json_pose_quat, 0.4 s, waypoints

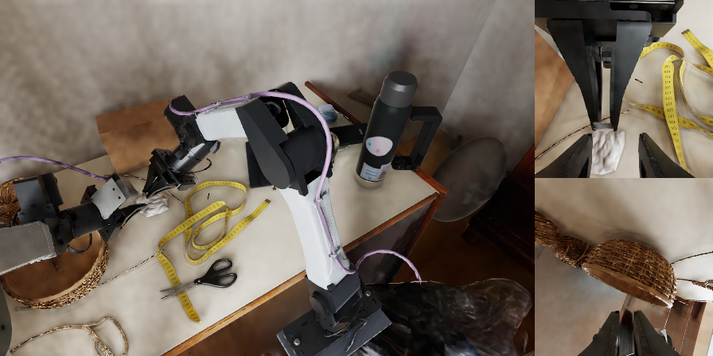R 416 -19 130, 12 79 -61, -91 -16 -39, 9. L 395 15 142, 32 -86 -41, -91 -16 -38, 30. Camera -137 16 712, 57 -36 -74, -52 -85 1
{"right": {"position": [0.416, -0.019, 0.130], "rotation": [0.399, -0.737, 0.509, 0.196], "gripper": 0.009}, "left": {"position": [0.395, 0.015, 0.142], "rotation": [0.209, 0.572, -0.614, 0.502], "gripper": 0.030}}

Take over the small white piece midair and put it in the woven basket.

{"right": {"rotation": [0.399, -0.737, 0.509, 0.195], "gripper": 0.000}, "left": {"position": [0.408, 0.006, 0.143], "rotation": [0.198, 0.577, -0.610, 0.506]}}
